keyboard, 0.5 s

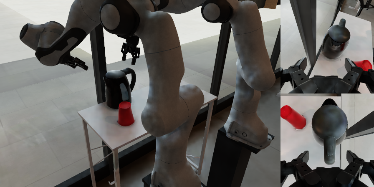R -72 480 1235, -21 96 -19, -63 2 78, 85. L -312 447 1072, 47 70 54, 82 -12 -56, 85. Camera 739, 0 49 87, 100 0 0

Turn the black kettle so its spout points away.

R> f24 s1
